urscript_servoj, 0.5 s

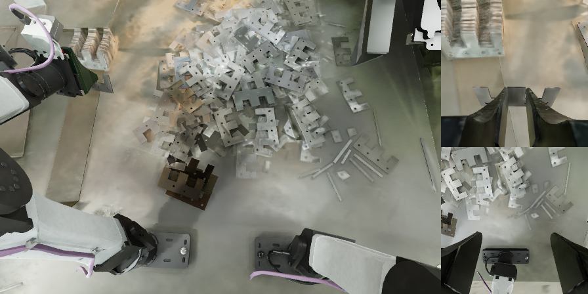R joints -11 85 110 -88 -5 -9, 268 -213 316, 47 0 -89, -1 -100 0, 87. L joints 38 101 55 3 41 28, 392 347 83, 84 -19 -51, -18 -98 6, 21. Camera 51 -7 564, 32 4 -95, 4 -100 -2
servoj([-0.1894, 1.4800, 1.9251, -1.5412, -0.0850, -0.1606]) # right
rq_move(0) # right
servoj([0.6598, 1.7592, 0.9655, 0.0448, 0.7210, 0.4812]) # left
rq_move(192) # left

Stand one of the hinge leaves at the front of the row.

servoj([0.7456, 1.9326, 1.0346, 0.3510, 0.8205, 0.4139]) # left
rq_move(255) # left
